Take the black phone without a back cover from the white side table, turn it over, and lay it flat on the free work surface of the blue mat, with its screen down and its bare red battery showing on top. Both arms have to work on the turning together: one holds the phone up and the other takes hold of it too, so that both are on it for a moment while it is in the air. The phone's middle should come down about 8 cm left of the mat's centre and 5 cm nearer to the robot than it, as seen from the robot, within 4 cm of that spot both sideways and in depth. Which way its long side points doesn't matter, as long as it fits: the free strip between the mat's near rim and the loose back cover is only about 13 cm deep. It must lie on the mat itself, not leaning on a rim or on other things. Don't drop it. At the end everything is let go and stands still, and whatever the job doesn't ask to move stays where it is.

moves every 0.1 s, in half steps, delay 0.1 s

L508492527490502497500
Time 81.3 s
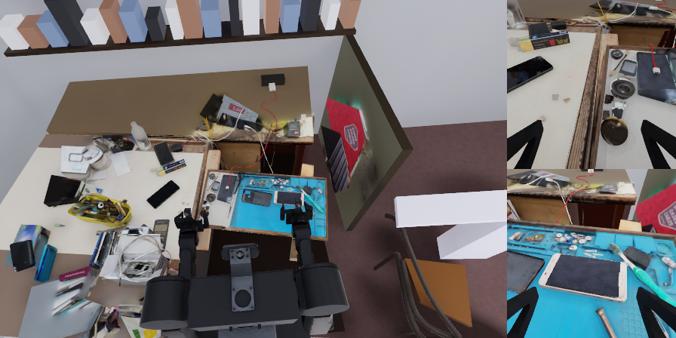C555 R540785399494537593600499507099e559780279 L423785389492537592600502508099e422780269

L514480553482502495500
L522458580486504495500
L519470558492502495500
L518486552489502493500
L518496556477502492500
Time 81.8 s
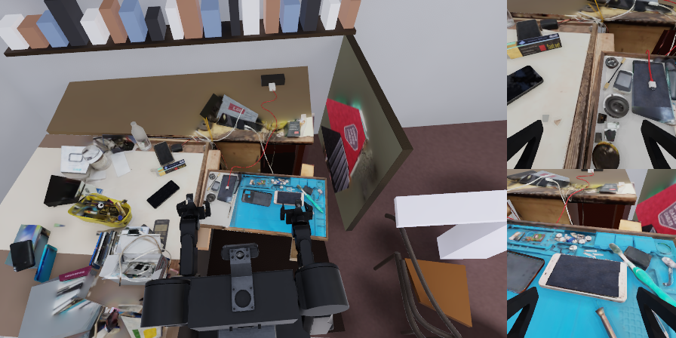C555 R540785399494537593600499507099e559780279 L426781400495549587600500506099e422780285

L522474580481502492500
L517470562492502495500
L516488553486502497500
L514504555474502496500
L516480580478502496500
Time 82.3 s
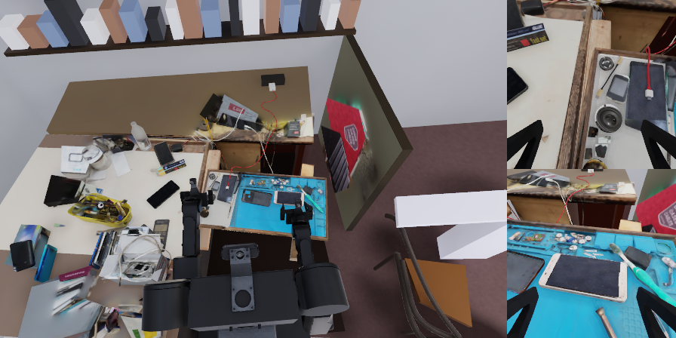C555 R540785399494537593600499507099e559780279 L429779413498564577600498504099e422777303

L511476561488500497500
L502492554484502499500
L495506556474504500500
L488488577474506500500
L490482553486504499500
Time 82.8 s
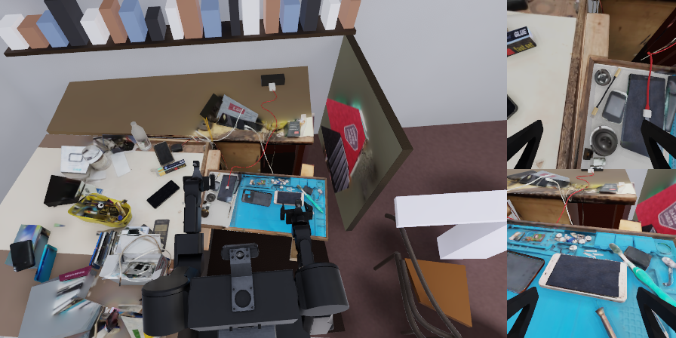C555 R540785399494537593600499507099e559780279 L431775428501577564600497502099e422768323

L465498537484506503500
L443516532476510504500
L418502546475508506500
L411490535483510507500
L413506513484514505500
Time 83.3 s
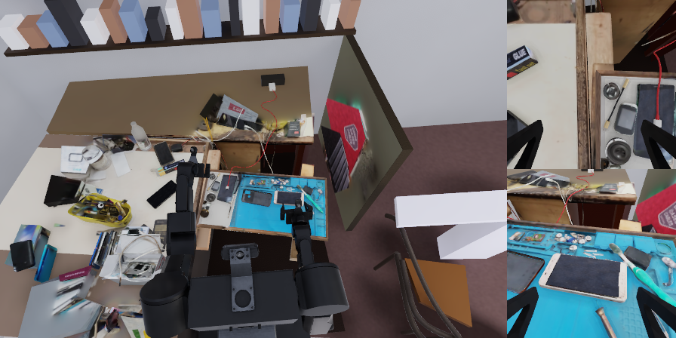C555 R540785399494537593600499507099e559780279 L424772439506585552600499490099e414755338

L406522500482514505500
L426518498486506505500
L430504496492508503500
L433508489494516502500e442460497
L407516482492512503500
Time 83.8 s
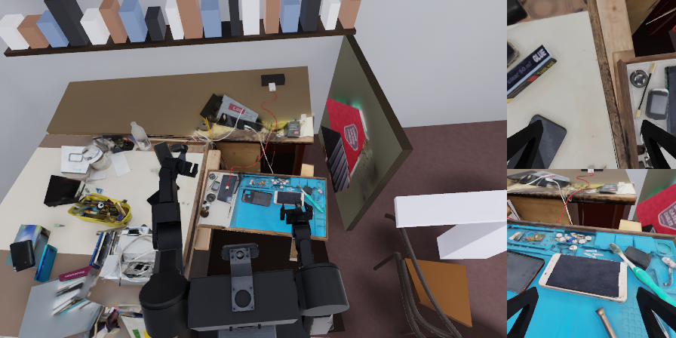C555 R540785399494537593600499507099e559780279 L410775440511590543597500475099e403745341

L411512483491504507500
L431512480494506502500
L445514480496516500500
L420522469494512502500
L422512476496502502500
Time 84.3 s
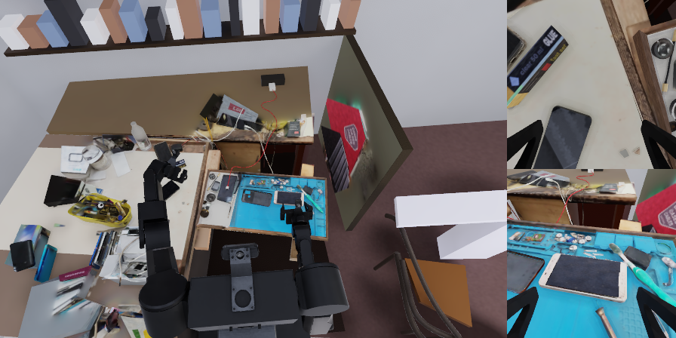C555 R540785399494537593600499507099e559780279 L396780435515592537592501460099e393738340

L432516470498504502500
L446522468500512500500
L431532458496510502500
L433524464494502504500
L441522465496500504500
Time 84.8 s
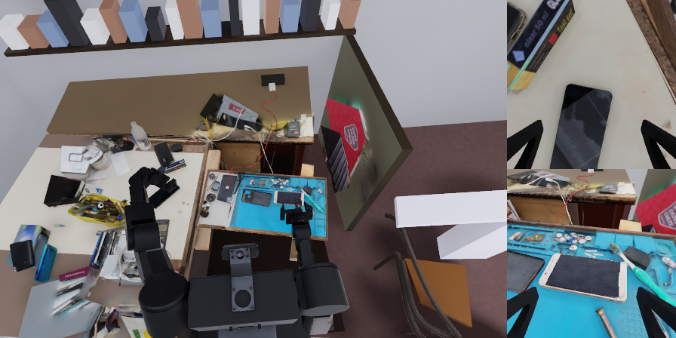C555 R540785399494537593600499507099e559780279 L384786428518592535587501451099e385733337

L460522469502506502500
L455530462500506504500
L451534458496502506500
L461536459494500504500
L473532468
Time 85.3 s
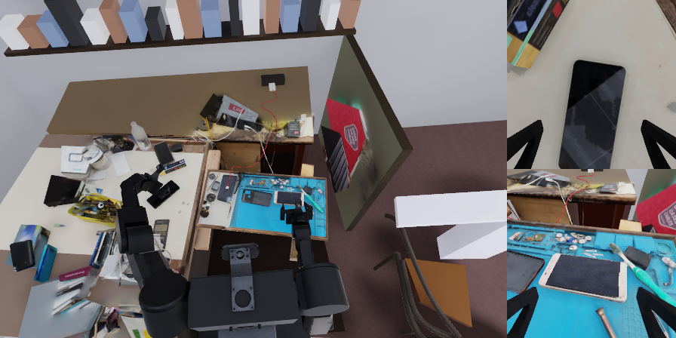C555 R540785399494537593600499507099e559780279 L377790423520591536584503446099e380731333

L474528470
L472524470
L474520474498500504500
L476514480
L478514480
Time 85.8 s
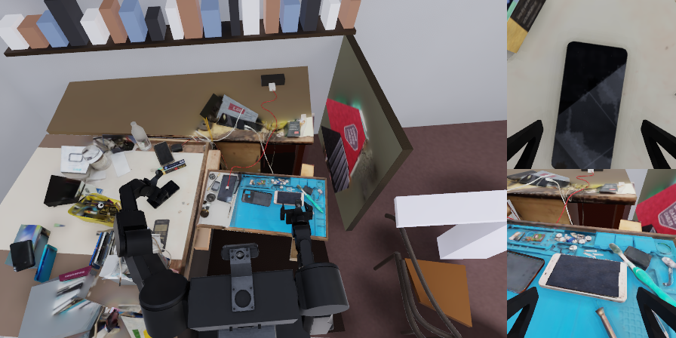C555 R540785399494537593600499507099e559780279 L375794419521591535584502445099e379733331

L478516478
L480512480
L481504486
L485498493
L485498493
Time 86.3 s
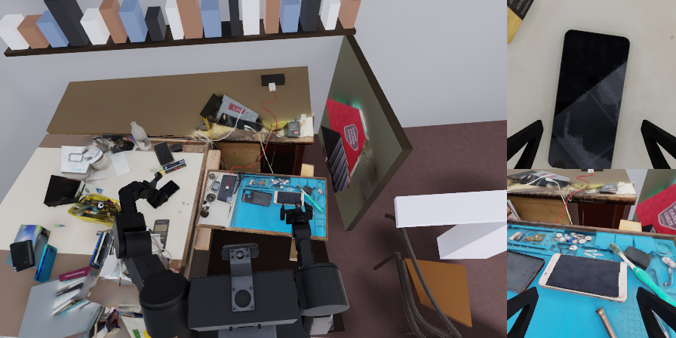C555 R540785399494537593600499507099e559780279 L374797417521592535584502446099e378733330

L485500493
L485500493
L487500493
L492502495
hold
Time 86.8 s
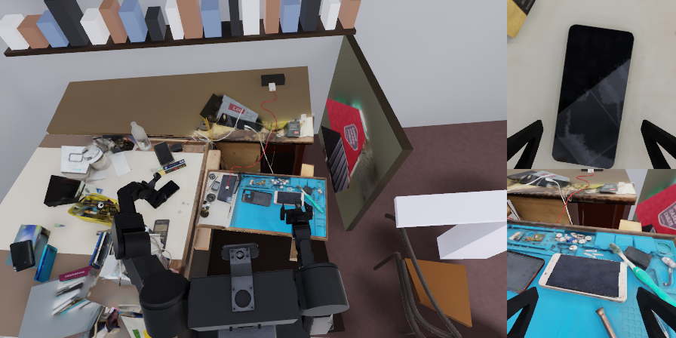C555 R540785399494537593600499507099e559780279 L372796416519592535584503446099e377733329

hold
hold
L500510500500502500500
L500516500
L498518498
L500516500498500498500
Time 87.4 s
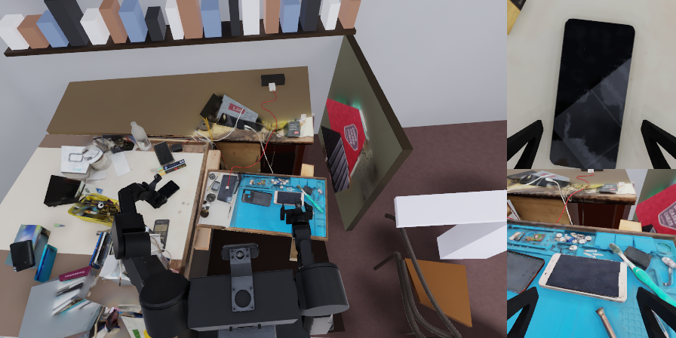C555 R540785399494537593600499507099e559780279 L372799415519592535583504444099e377733329

L502506504
L503502508
L505504510
L507508509
L509504509
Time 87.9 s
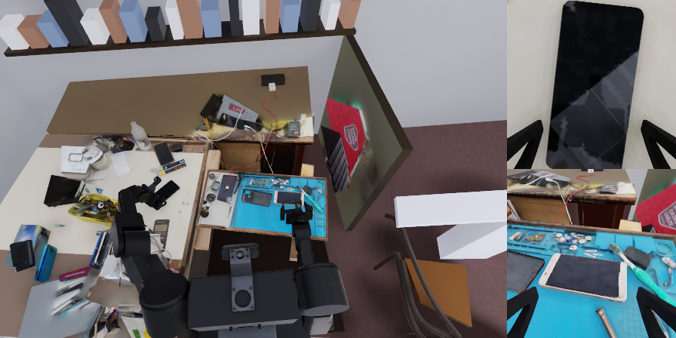C555 R540785399494537593600499507099e559780279 L371802414519592534583504444099e377732330

L511504509
L511504507
L511504507
L513504507
L513504507
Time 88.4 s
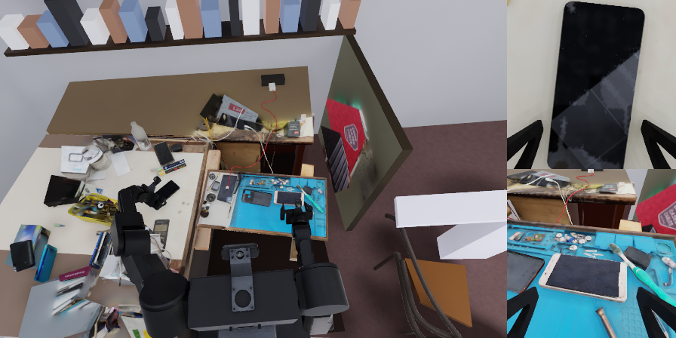C555 R540785399494537593600499507099e559780279 L370802415519592534583503444099e377731331

L513504507
L513504507
L514504505
L514504505
L513502507
L513502507
L514504505
L514502503500508498500
L516500499500512498500
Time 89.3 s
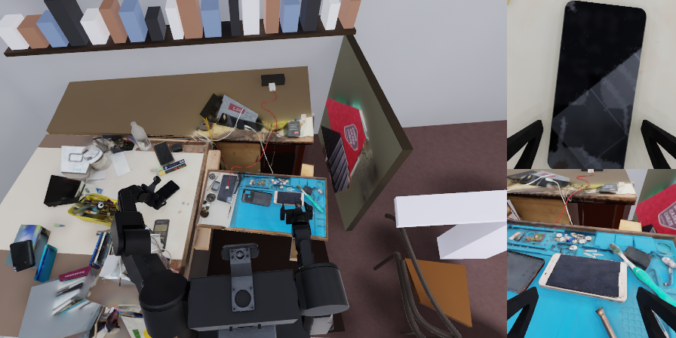C555 R540785399494537593600499507099e559780279 L370802415519592534583504444099e378730332

L512502495496510498494
L510504497498510498494
L506502498498504498466
L502502498498500500469
L504500498500498498483
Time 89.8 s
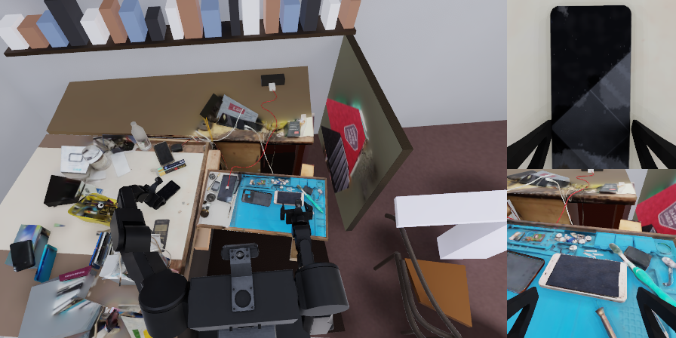C555 R540785399494537593600499507099e559780279 L372802414523592532578503438077e378727334

L506498500500500498488
L506500500500502498488e502500502
L504500498500500498488
L506500500
L508500501e502498502
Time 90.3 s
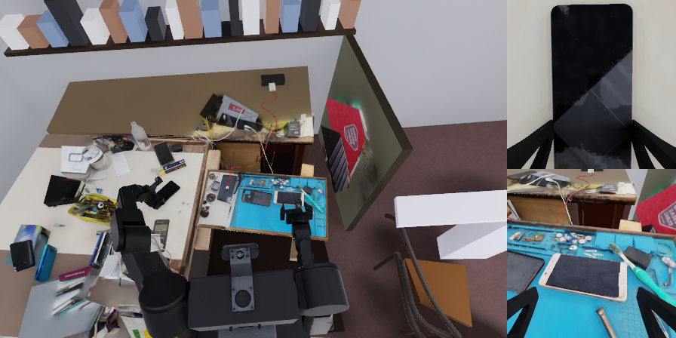C555 R540785399494537593600499507099e559780279 L372802414522592532579502438075e378728334

L504502500
L492502495
L492498497
L494498498
L494498498
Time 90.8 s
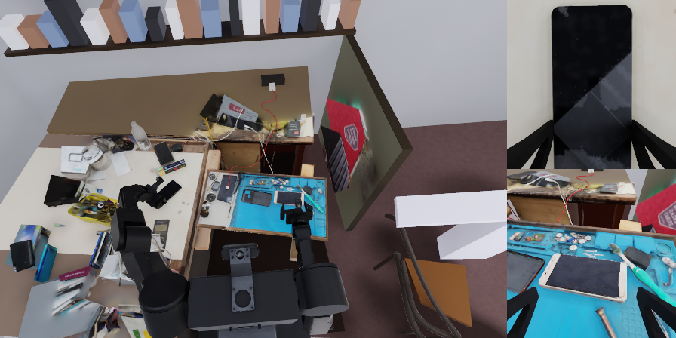C555 R540785399494537593600499507099e559780279 L373802415523592532578502438075e378728334

L496498500
L496498500
L496498500
L496498500
L496498500
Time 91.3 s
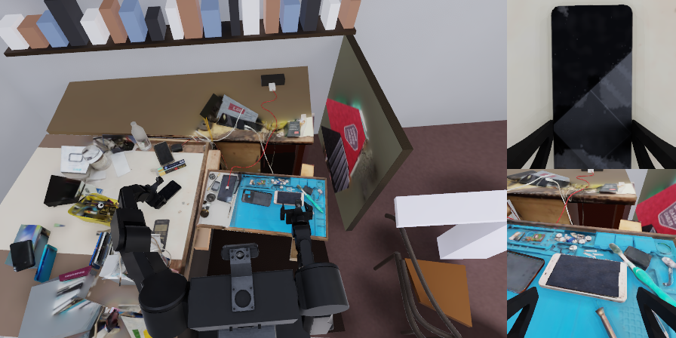C555 R540785399494537593600499507099e559780279 L373802415523592532578502438075e378727334

hold
hold
hold
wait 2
R492478501503488510500 L506478504
R484458503504476520500 L511454509502502498490
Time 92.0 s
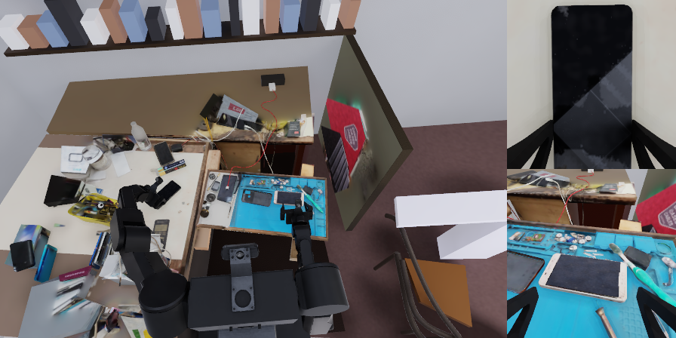C555 R538785398491537592600502509099e560780279 L373802414523592531579501439075e378728334

R500446506509478517500 L524434522508506497490
R505444510509482513500 L535424535510508495490
R497450512509482513500 L545426540513508493490
R495452510509482513500 L551432538511508491490
R499458508507484513500 L561430543513508489490
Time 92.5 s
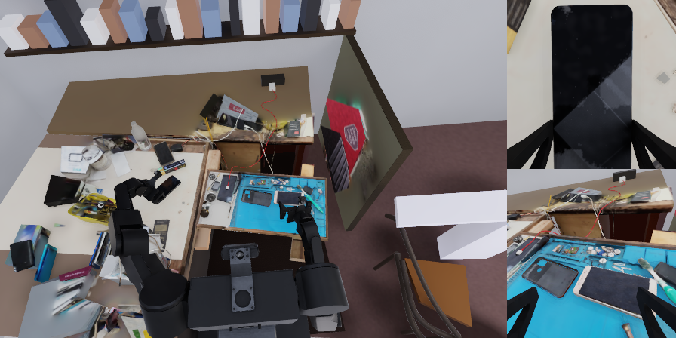C555 R533776398466530589594519530099e567778281 L376789416527591531578498438075e377730331

R497458510507484513500 L569430546511508489490
R501472510504490506500 L557446541513508493490
R501476510504490506500 L559446541513508491490
R490472505505484514500 L563438539511508489490
R491470509505484512500 L575428546513508485490
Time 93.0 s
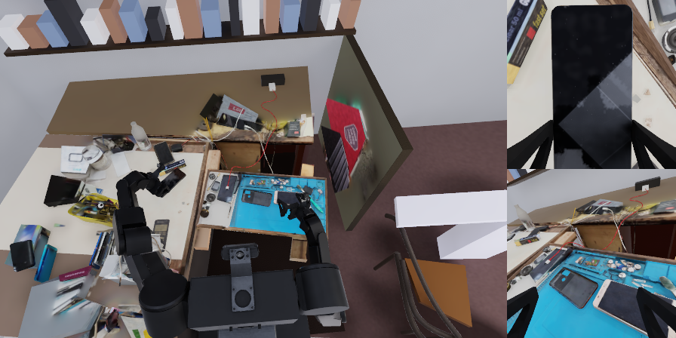C555 R529766398448520583584529545099e572776285 L386779420535588531576493435075e379731333

R499482510504492506500 L563440543515508489490
R495482508504490506500 L561444539513506491490
R484476503503484512500 L564442533511506489490
R483470509503482512500 L583430539515508483490
R489480509503488508500 L566448531513508489490
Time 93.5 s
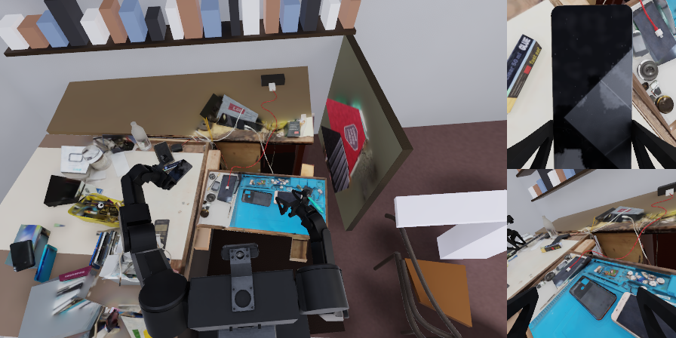C555 R526760398438511577575536555099e574775288 L396770425544583534574489434075e383732335

R485486507504490506500 L564450529513506489490
R476482502501484512500 L566444527511504485490
R469474506503480514500 L586434533516508481490e521500518
R485484509504488506500 L568456524511508489490e511494515
R483488507501490508500 L561462515508508495490
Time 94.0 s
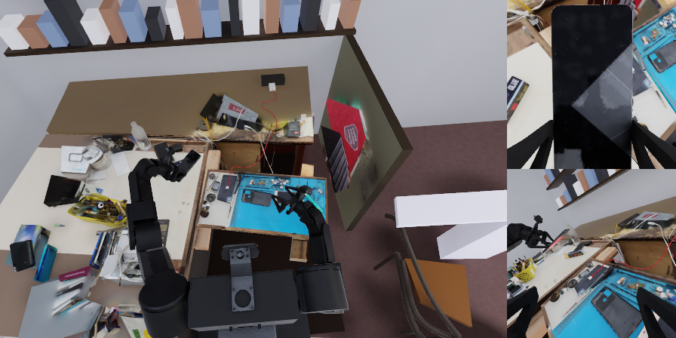C555 R520754399427501569563541566099e575775294 L409762430555575538571483432075e387734338

R472484500503484512500 L571448520511506485490
R464476503505480514500 L591440521516508481490
R479484508501488508500 L573460514511508487490
R477488506501490508500 L570462508511506487490e510504505
R468482501503484514500 L572460506510504481490e506508500
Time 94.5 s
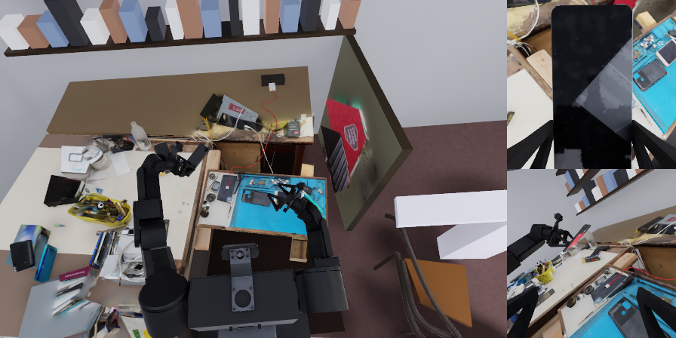C555 R514750398420492559550545574099e575774300 L421753434564566541568478430075e390735340

R460476503503480516500 L578460498511508487490
R473484508501488510500 L556468501509506487490
R470486504501488510500 L570466498511508485490
R462482499503482516500 L581458496512506479490
R454474502505480518500 L595450492514506477490e524526498
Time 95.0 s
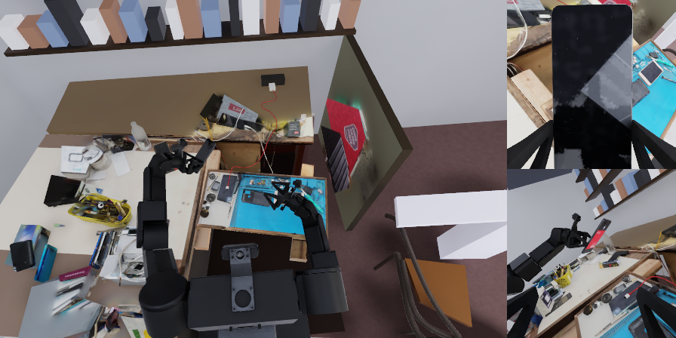C555 R507745397414481547534547581099e574773305 L432747434571556542564473428075e392738340

R471484508501488510500 L573462494511506485490e514514499
R471488506501488510500 L566466481513508489490
R466480501503484516500 L570458478512504479490
R454474504503480518500 L589452471514508475490
R468482503501488510500 L570460480513508483490
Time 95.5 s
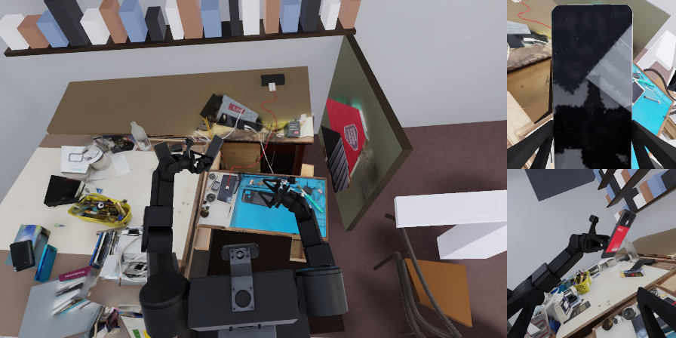C555 R500740397411469534516548586099e570773313 L445741431579542545559468426075e395744337

R469488506501488508500 L560454473515504483490
R466482499503482514500 L555450460516502477490
R454474504503480518500 L573450446518506475490
R467482505501488510500 L559462463513506483490
R469488506499488510500 L546458456513504483490
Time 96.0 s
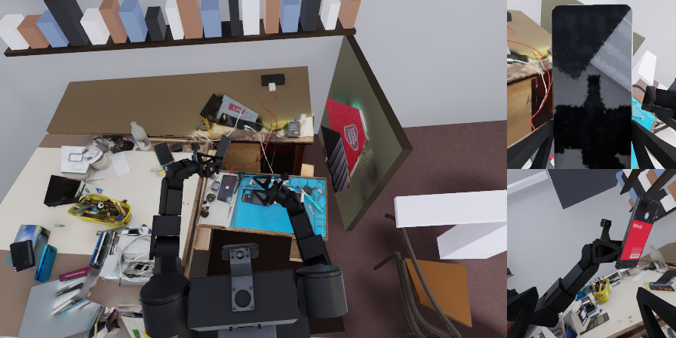C555 R492735396412458521499546589099e565771321 L457735424585527546553465423075e401753332

R468480501501482514500 L535454443516500479490
R452474504503480516500 L546452423520500476490
R466482503503488510500 L542466447513502483490
R468488503501488510500 L529464444515502485490
R468482501501482514500 L515460435517498483490
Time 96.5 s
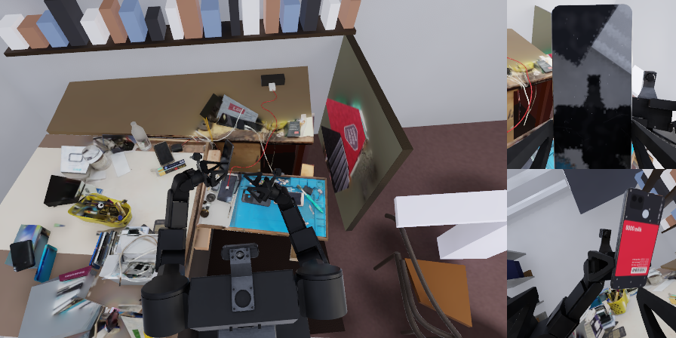C555 R486730395415448508483542589099e559769329 L463730413587511549549463421075e405762323

R454474504503480514500 L519466417518498479490
R464480503503488508500 L523476440513502485490
R472488504499490508500 L514470449513500487490
R478490500499488510500 L506468454513498487490
R470486504501488508500 L506476448513498487490
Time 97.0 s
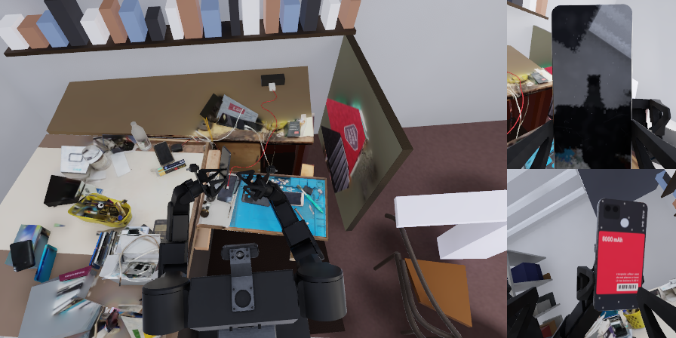C555 R480726395420440497468538587099e554766336 L464727401586499552548465419075e408769313

R472484504502490506500 L510482455511500489490
R480490502502492504500 L509478465509500491490
R484494501502494504500 L506476470509500491490
R484492503500494504500 L506478474509500491490
R484490501500494504500 L506482474509500493490
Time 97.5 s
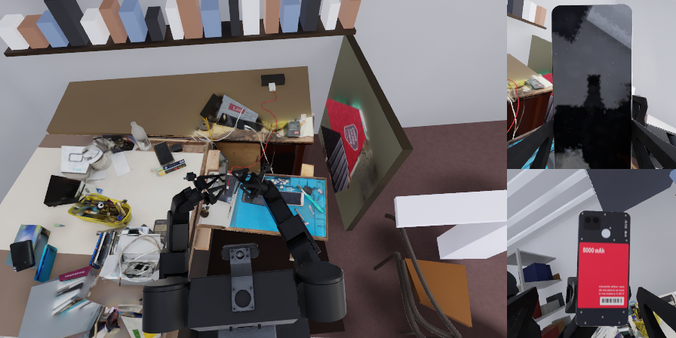C555 R476724395424435491460535585099e550763341 L463726394585492552547466419075e409772306

R484490501502496504500 L506482474507500493490
R486490501502496504500 L506482474507498493490
R486490501500494504500 L506480474509498493490
R488492501 L506482480506500495490
R490496501 L507484489506500496490
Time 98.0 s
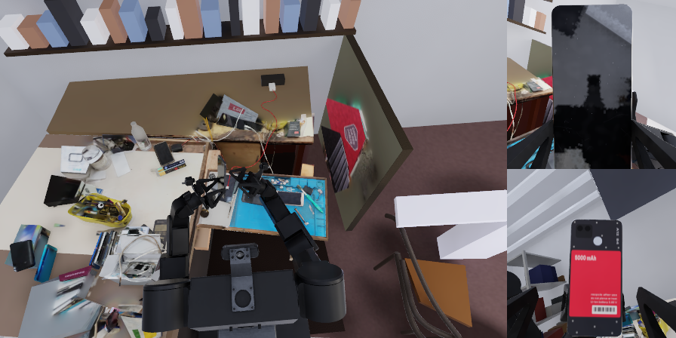C555 R474722395426434488457533584099e549762343 L463726390584489553547466418075e410774302

R492496501 L507484491504500496490
R494496500 L505484492504500496490
R494494500 L507484491504500496490
R494494500 L507484491506500496490
R496496500 L507488493
